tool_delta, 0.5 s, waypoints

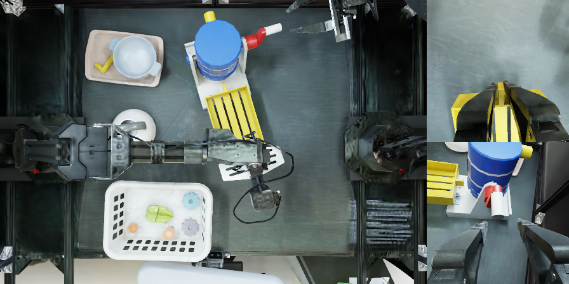R 187 656 283, -85 51 -13, -27 -20 94, 36. L 101 793 -56, 6 97 -22, -96 0 -29, 8. Camera 870, 1 100 1, 100 -1 0

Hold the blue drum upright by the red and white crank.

R507500499500501499501 L500499501500500500492
